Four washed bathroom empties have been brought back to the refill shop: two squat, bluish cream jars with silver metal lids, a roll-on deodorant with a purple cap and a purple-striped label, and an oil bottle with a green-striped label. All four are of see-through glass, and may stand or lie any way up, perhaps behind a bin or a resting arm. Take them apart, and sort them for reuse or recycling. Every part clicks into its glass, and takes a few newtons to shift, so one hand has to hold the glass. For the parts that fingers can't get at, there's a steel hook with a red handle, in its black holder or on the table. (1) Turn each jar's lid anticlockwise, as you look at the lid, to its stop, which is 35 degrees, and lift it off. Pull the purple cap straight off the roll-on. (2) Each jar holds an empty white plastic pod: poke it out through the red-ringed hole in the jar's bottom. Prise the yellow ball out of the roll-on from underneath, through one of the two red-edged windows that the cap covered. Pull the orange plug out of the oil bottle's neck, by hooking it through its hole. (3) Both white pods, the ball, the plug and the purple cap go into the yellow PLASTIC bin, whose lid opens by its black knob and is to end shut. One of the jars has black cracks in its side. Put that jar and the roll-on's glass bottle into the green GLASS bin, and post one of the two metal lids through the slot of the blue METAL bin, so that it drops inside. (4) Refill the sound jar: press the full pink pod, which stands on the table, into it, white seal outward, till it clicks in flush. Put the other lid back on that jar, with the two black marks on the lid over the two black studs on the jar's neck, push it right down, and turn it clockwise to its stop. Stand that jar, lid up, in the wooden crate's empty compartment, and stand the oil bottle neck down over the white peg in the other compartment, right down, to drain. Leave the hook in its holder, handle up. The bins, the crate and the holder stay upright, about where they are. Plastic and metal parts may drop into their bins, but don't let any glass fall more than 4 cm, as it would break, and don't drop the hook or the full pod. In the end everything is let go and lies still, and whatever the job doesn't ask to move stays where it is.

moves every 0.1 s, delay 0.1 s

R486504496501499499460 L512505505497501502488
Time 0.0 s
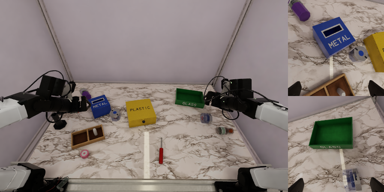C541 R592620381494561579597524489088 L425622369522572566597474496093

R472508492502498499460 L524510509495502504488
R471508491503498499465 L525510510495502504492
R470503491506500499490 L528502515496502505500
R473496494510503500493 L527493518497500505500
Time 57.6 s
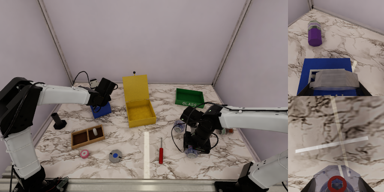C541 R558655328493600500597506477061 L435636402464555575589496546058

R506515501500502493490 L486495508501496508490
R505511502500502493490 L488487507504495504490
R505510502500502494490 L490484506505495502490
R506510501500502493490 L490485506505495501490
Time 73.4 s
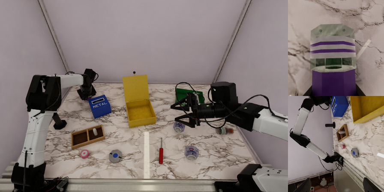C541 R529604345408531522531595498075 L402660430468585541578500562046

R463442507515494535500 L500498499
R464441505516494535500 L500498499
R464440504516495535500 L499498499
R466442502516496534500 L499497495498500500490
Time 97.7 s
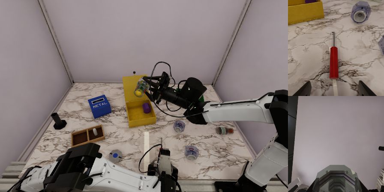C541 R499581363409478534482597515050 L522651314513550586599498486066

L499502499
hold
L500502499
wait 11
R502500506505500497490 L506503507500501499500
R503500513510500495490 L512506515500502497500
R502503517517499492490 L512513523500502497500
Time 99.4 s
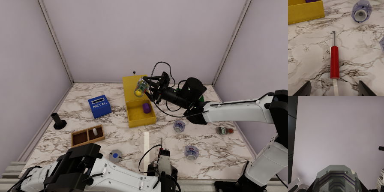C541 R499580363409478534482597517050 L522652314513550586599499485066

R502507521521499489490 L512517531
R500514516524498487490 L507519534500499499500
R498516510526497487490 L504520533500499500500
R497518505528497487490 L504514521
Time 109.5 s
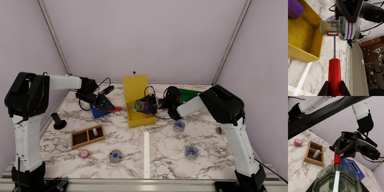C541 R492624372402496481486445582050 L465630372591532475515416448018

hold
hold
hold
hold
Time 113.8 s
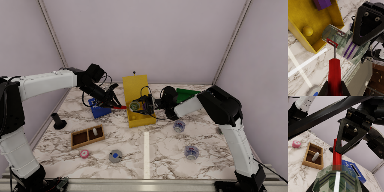C541 R487623371402495480486443581050 L472621368576565494562426474018

R500503501 L492507498507519479490
R500503501 L493509498508520478490
R500503500 L493511496507520478490
R500503500 L493511495507520477490
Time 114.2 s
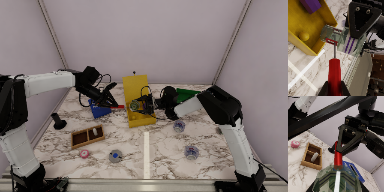C541 R487623371402495481487443581050 L468623370583554487545421458018

R500503500 L492511496505518478490
L493509498505516478490
L494506500503513480490
L495504502502510482490
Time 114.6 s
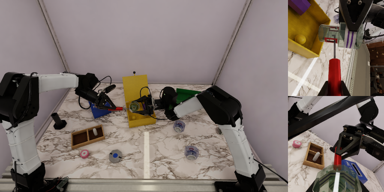C541 R487624370402496480485446583050 L466628371588543477526419447018

L493501500500506486490
L490499497498503490490
L486497494497501493490
L485496493495500494490
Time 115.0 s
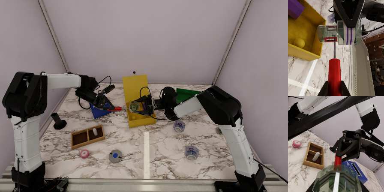C541 R486624370402496480486445583050 L464629371589538474517421442018

L485498494495500495490
R501499501 L486499495494500495490
R501499501 L487500496494500496490
L491500496494499496490
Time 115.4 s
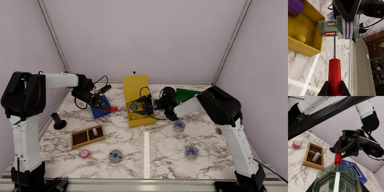C541 R486624370402496481486445582050 L460628370589537473515421441018

L491503499494498497490
L490504500494498497490
L489505502494497497490
L487506503493497498490
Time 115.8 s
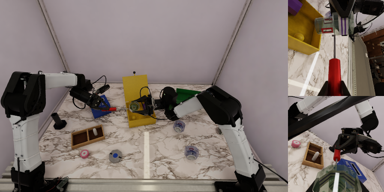C541 R487624371402496481486445583050 L458627370589536473514421441018

R500499498 L490506503493497498490
L494506502493497498490
R500499498 L496506501494498498490
R500499498 L497506501494498498490
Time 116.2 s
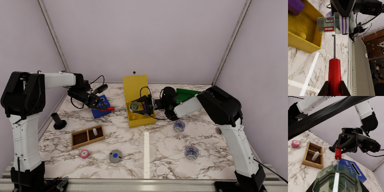C541 R487624371402496481486445583050 L456627370589536473514421441018

R500499499 L497506501494498498490
L497506501493497498490
L497506502494498499490
L498504501496498499490
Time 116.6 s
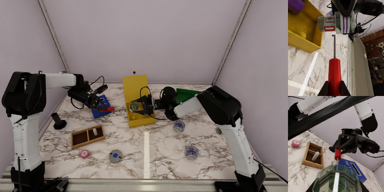C541 R487624371402496481486445583050 L455628371590534473514419443018

L499501500497499499490
hold
hold
hold
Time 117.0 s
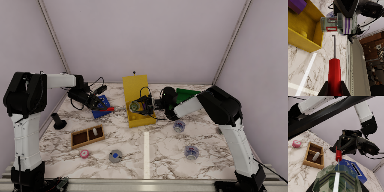C541 R487624370402496481486445583050 L455629371591533473514417446018

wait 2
R507494504498504499490
R514488507494509498490
R525485513490514496490
R533478520487519495490
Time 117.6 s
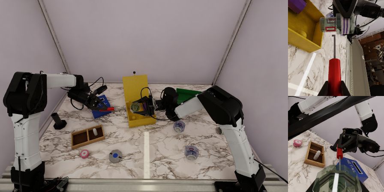C541 R490625371401498484487449585050 L455628371591532473514417446018

R538476527486522495490
R540481530484524494490
R528491523486518495490
R528500522484517494490
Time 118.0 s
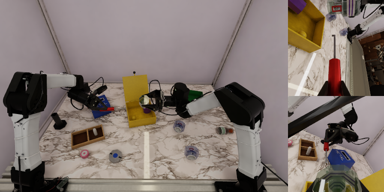C541 R502617378400501505504458590050 L455628371591532473514417446018

R529504522483517494490
R526505517485514494490
R532500521486516495490
R534497523486517495490
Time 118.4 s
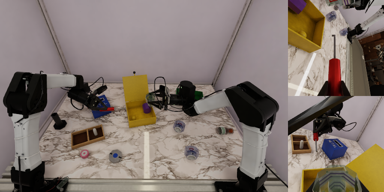C541 R510619384402508518515468594050 L455629371591532473514417446018

R528499518487514496490
R532501520486515496490
R534503521486516495490
R529504516487513496490
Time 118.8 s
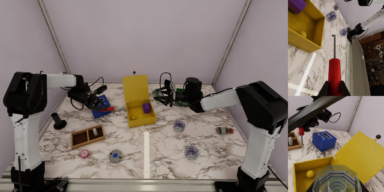C541 R519618391406515532528477593050 L455629371591532473514417446018

R533502518486515496490
R534502520486515496490
R529501516487513496490
R532499520488515496490
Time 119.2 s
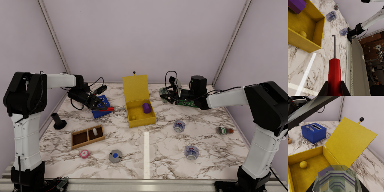C541 R530621396413525543541487590050 L455629371591532473514417446018

R533495523488516496490
R527490521491513498490
R531487524491514498490
R533487525491515497490
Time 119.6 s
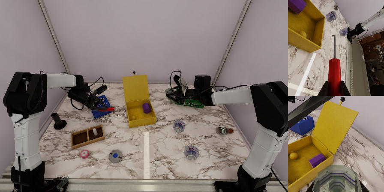C541 R539624402421535551553495585050 L455629371591532473514417446018

R527487521492513498490
R530487523491515497490
R532490524490516497490
R528490521491513498490
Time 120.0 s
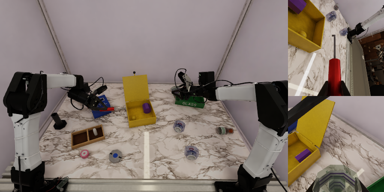C541 R549624408431544557564500577050 L455629371591532473514417446018

R532492524491515497490
R534498524489516497490
R527502521489513497490
R530507523487515497490
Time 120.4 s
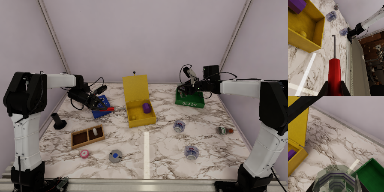C541 R559620415442550564575502567050 L455629371591532473514417446018

R533514525485516496490
R527516520486514497490
R531516521485516496490
R534516522484517496490
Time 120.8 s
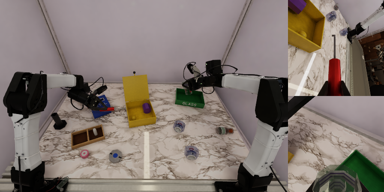C541 R569623421455561565584505554050 L455629371591532473514417446018

R526513519487514497490
R531515521487516497490
R534519519484518496490
R525516516487514497490
